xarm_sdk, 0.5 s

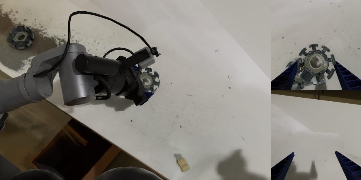R 433 -310 231, 76 23 -61, 29 -96 0, 103. L 408 161 68, 56 -34 -75, -52 -85 0, 83. Camera 133 17 771, 31 20 -93, 55 -84 0
right.set_servo_cartesian([432.6, -310.2, 231.4, -179.6, -52.5, 16.5])
right.set_gripper_position(850)
left.set_servo_cartesian([407.8, 160.6, 67.9, -179.9, -41.3, -31.4])
left.set_gripper_position(685)

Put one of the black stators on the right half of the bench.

left.set_servo_cartesian([396.1, 6.5, 69.8, -180.1, -41.4, -51.1])
left.set_gripper_position(352)
